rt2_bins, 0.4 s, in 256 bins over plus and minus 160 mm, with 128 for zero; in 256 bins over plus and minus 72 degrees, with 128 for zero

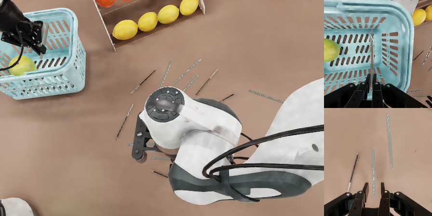R 213 67 38, 0 0 -100, 100 -3 0, 28. L 461 465 195, -6 -21 -98, 11 -97 20, 10. Camera 7 -2 851, 39 14 -91, 8 -99 -12

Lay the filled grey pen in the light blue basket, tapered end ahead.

0 127 128 128 128 128 128 171 128 128 57 128 128 128 254
